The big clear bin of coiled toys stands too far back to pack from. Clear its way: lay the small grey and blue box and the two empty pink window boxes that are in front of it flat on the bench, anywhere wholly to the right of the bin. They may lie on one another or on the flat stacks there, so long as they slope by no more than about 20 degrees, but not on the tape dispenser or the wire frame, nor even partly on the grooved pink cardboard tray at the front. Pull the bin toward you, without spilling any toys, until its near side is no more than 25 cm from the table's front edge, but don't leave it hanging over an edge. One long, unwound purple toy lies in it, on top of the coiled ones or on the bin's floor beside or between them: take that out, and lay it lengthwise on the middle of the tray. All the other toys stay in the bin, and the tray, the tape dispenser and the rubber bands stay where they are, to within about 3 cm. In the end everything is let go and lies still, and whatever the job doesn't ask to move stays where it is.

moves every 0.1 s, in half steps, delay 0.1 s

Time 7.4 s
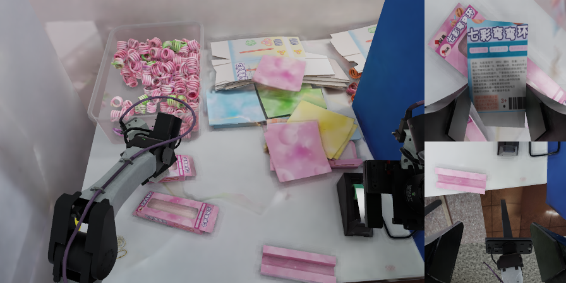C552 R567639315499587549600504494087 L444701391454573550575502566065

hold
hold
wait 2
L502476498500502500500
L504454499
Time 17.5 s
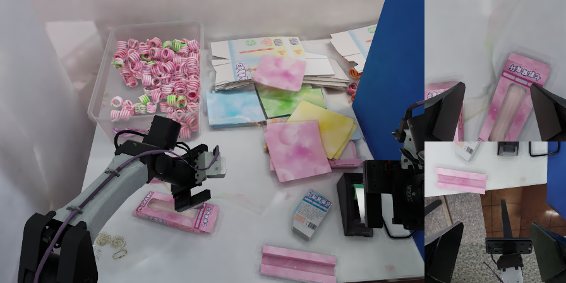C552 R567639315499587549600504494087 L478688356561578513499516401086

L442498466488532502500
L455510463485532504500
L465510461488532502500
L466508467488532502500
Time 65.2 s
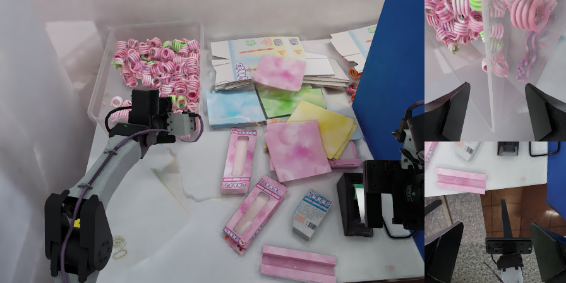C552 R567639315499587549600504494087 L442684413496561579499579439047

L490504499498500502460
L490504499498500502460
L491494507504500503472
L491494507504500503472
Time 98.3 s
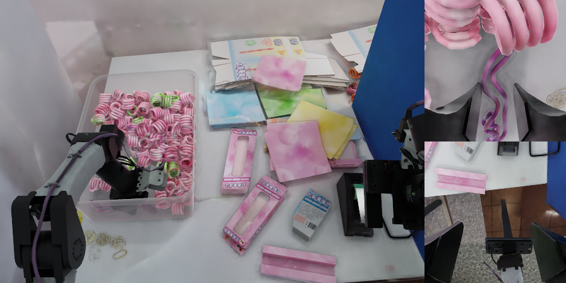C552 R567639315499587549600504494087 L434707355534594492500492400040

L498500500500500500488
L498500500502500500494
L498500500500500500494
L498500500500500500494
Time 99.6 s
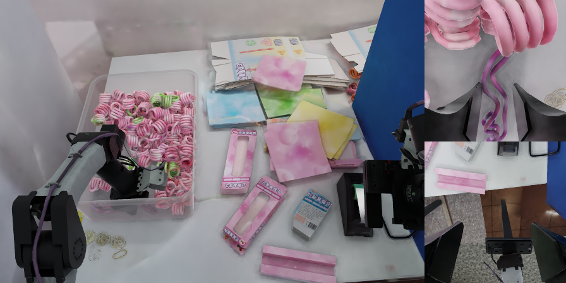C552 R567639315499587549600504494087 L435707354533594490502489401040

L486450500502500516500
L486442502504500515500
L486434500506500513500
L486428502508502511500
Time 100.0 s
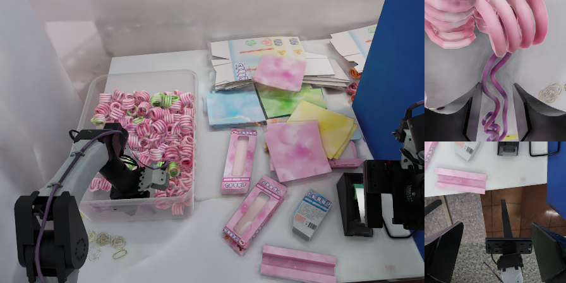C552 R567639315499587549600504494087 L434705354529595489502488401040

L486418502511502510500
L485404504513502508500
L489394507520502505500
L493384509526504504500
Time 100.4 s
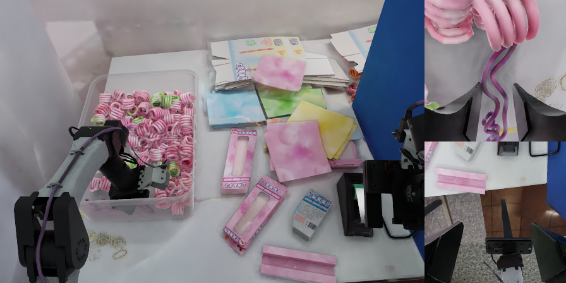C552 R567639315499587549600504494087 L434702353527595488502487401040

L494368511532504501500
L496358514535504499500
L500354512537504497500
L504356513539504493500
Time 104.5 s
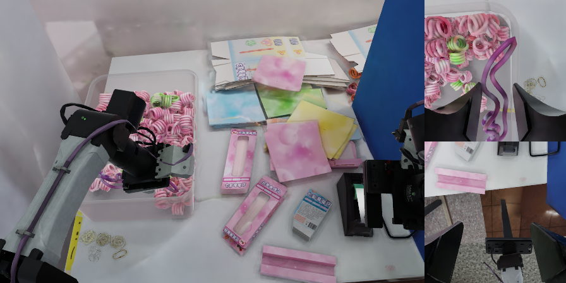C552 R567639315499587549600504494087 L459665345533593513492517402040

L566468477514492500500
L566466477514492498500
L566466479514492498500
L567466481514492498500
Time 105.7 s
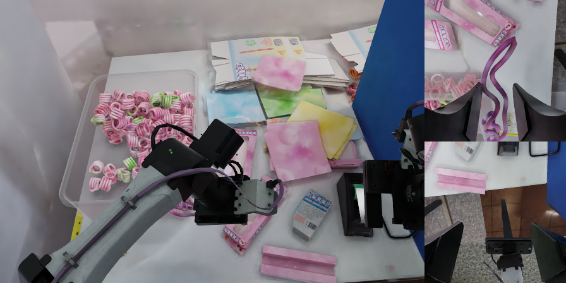C552 R567639315499587549600504494087 L497667326533594510485516402040

L581514501513492494500
L580514503513494492500
L582516504514494490500
L584518506514494490500
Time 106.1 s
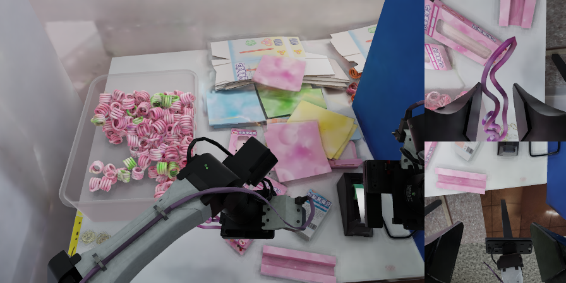C552 R567639315499587549600504494087 L508673320533594509483515403040

L584520506514494490500
L586522506514494490500
L586522506514494490500
L588520504514494490500
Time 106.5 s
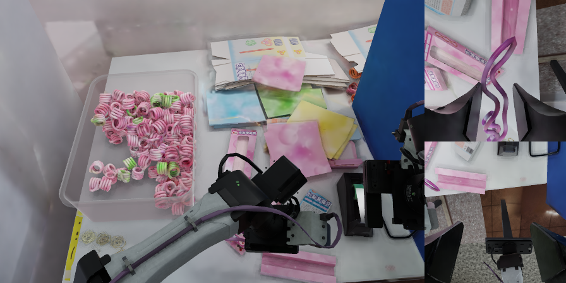C552 R567639315499587549600504494087 L520680316533594508481515403040

L588520504514494490500
L587522502512494490500
L584526504512494490500
L582530504512494490500
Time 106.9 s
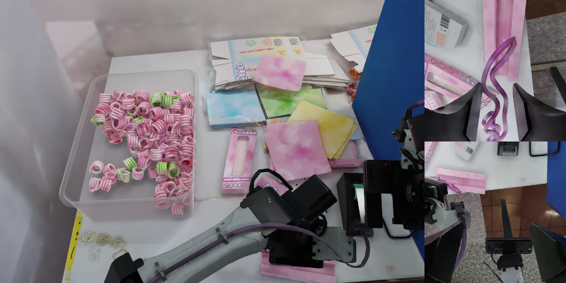C552 R567639315499587549600504494087 L531687312534594507479515403040

L574534506509492491500
L565532509509492491500
L548518517509492491500
L537514521509492491500
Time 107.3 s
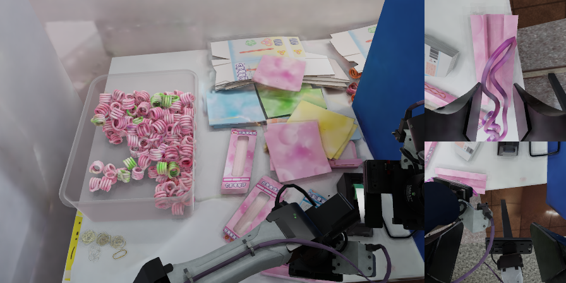C552 R567639315499587549600504494087 L539694308533594505478513403040

L533510525510492489500
L531504525512492490500
L527508524509492491500
L523512521509494493500
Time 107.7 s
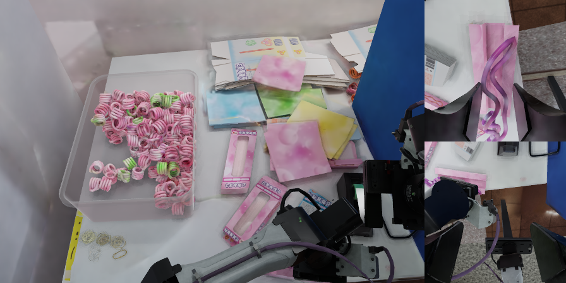C552 R567639315499587549600504494087 L541698308534594505479513403040

L521516521509494493500
L519510523509494493500
L517510521509494493500
L513516520509494495500
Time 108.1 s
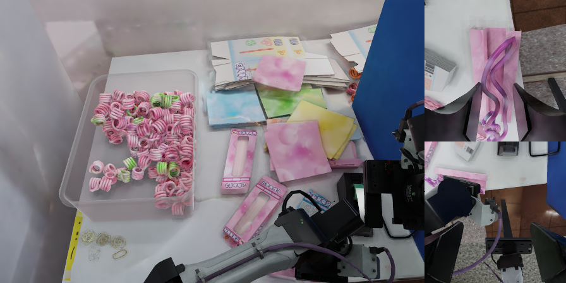C552 R567639315499587549600504494087 L543699309535593506480514403040

L511522520508494497500
L510524518507494497500
L510520518507494497500
L508514517507494497500
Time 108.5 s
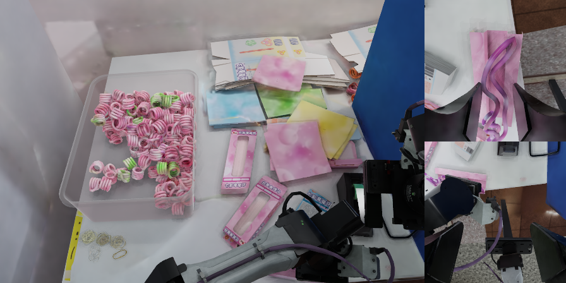C552 R567639315499587549600504494087 L543701309535593506480514403040

L510510518508494497500
L510508518508494497500
L508508517508494497500
L508508517507494497500
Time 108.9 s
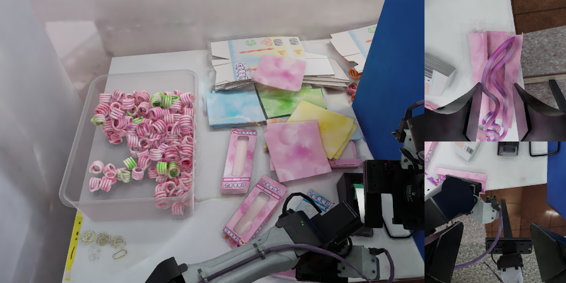C552 R567639315499587549600504494087 L543702309536593506480514403040

L506508515507494497500
L505504511504496499500
L503502508
L501498504
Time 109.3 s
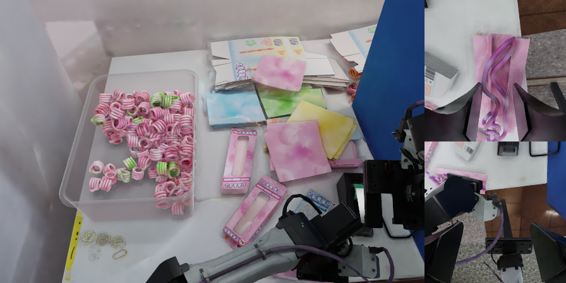C552 R567639315499587549600504494087 L544703311536593509482516403040

L502496502
L502494502
L502494502
L502494502
L502494500
L502494500
L502494502
L502494502
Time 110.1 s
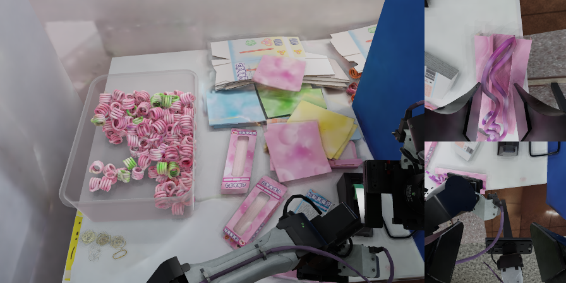C552 R567639315499587549600504494087 L544703311536593510482517403040

hold
hold
L496504499
L494504499
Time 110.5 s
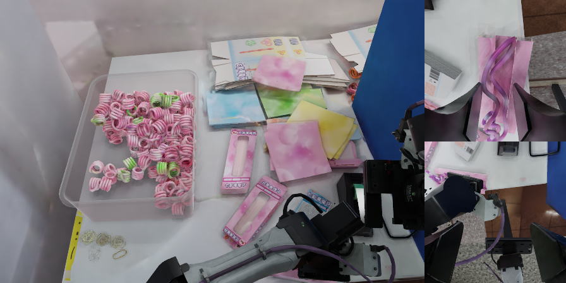C552 R567639315499587549600504494087 L545703311537592510483517403040

L496502499
L496502497
L496502497
L495506495
L495510493
L495510493500500502514
L495510493500500500514
L497506493500500500511
L499502494
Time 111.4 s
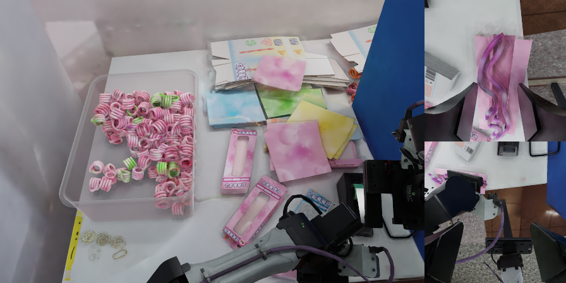C552 R567639315499587549600504494087 L544704311536593509482517403053

L503498496
L503498496
L503498496
L495480493
L489462492
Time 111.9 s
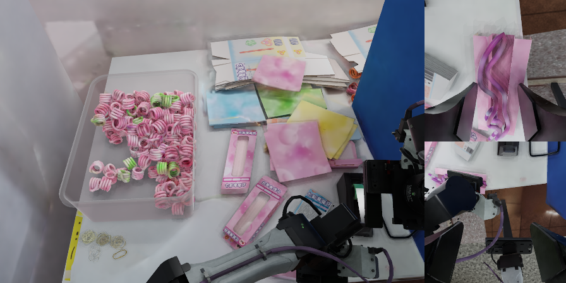C552 R567639315499587549600504494087 L544704311536593509482517403053

L481444493500500498534
L473426494500500498534
L458420514500500500522
L446420537
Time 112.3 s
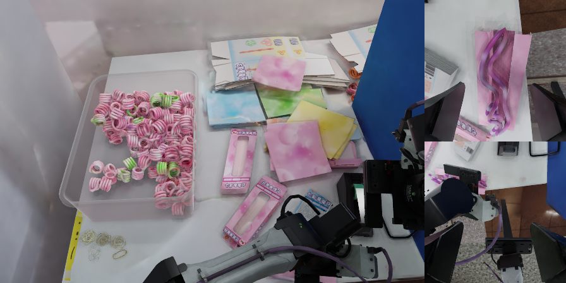C552 R567639315499587549600504494087 L542701310536593510483517403087

L443430548
L443436557
L455436548501504494500
L475436523501508492500
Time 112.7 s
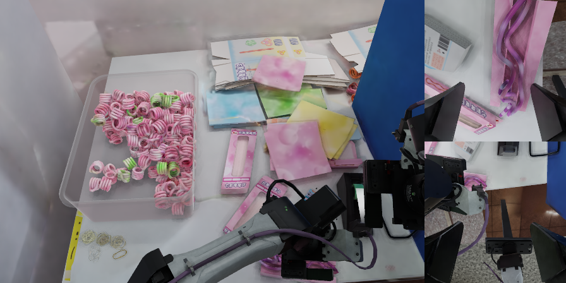C552 R567639315499587549600504494087 L534698319532594511485516402087

L484434512499510492500
L486436510499508492500
L486440512499508492500
L483444518499506492500
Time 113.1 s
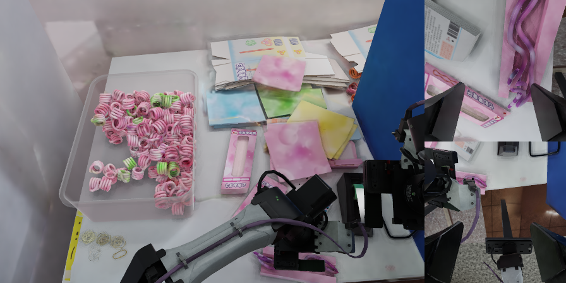C552 R567639315499587549600504494087 L532696321532594511484517403087

L483444518499506492500
L486442514501506490500
L488442512501506490500
L490444511501506492500
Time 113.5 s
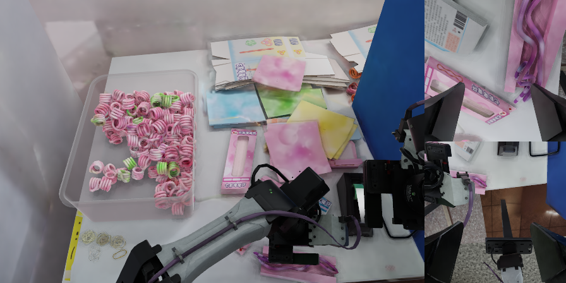C552 R567639315499587549600504494087 L529695324532594510484516403087

L491444507499506492500
L495446503499504492500
L498450502499504492500
L498454500499504492500
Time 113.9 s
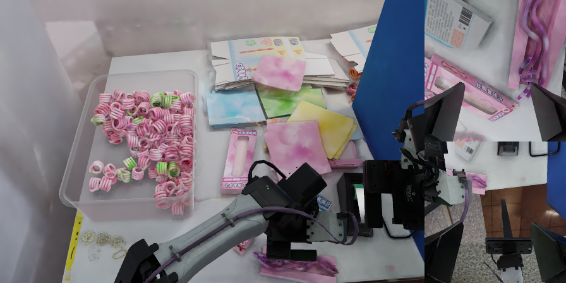C552 R567639315499587549600504494087 L529694325533594511484517403087

L498456500499504492500
L498456500499504492500
L498458500501504492500
L498464500501504492500
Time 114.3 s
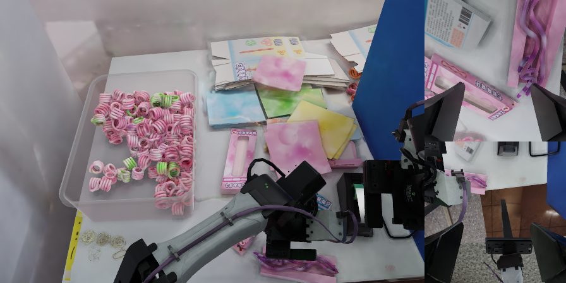C552 R567639315499587549600504494087 L528692325534594509483516403087

L500474500
L500492498
L500508500
L498512500
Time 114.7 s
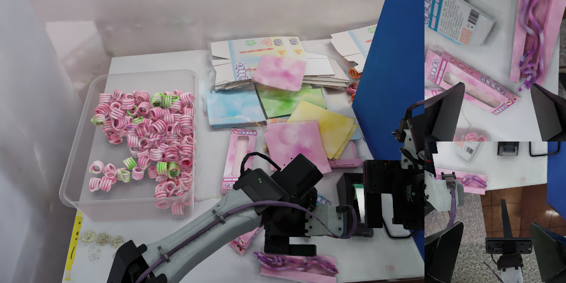C552 R567639315499587549600504494087 L529687325538592510482518403087

L500512500
L498512500
L498512500
L498512500
L498512500
L498510500
L498510500
L498510500
L500510500
L500508500
L500508500
L500508500
L500508500
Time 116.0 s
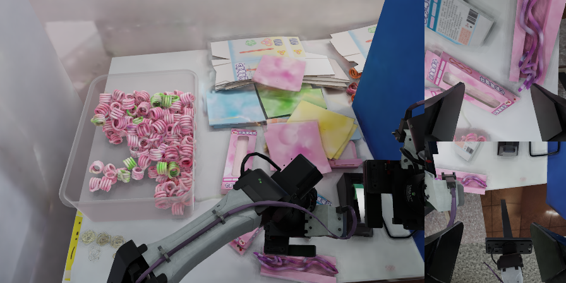C552 R567639315499587549600504494087 L528688325537592509482517403087

L502504502
L502504502
L502504502
L502504502
L502504502
L502504502
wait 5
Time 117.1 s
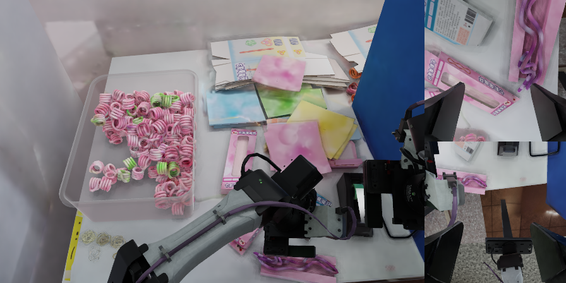C552 R567639315499587549600504494087 L528688325537593509482516403087

hold
L502496502
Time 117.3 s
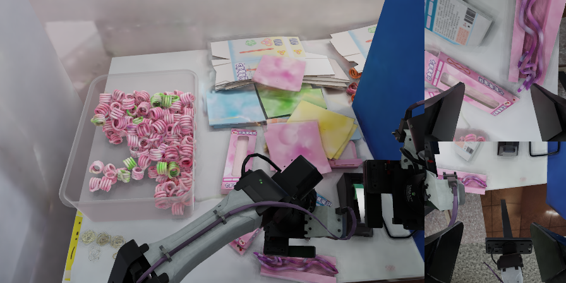C552 R567639315499587549600504494087 L528688325537593509482516403087

done
